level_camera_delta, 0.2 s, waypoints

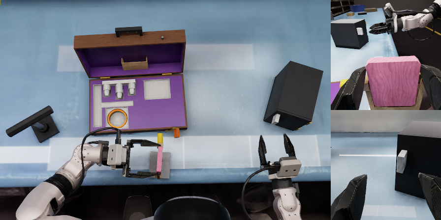R 293 843 152, -6 8 99, 100 0 6, 59. L -27 810 92, 99 11 -6, -6 0 -100, 66. Camera 940, 0 96 27, 100 0 0

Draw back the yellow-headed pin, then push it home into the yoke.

R500500500500500500501 L502502498499500500459
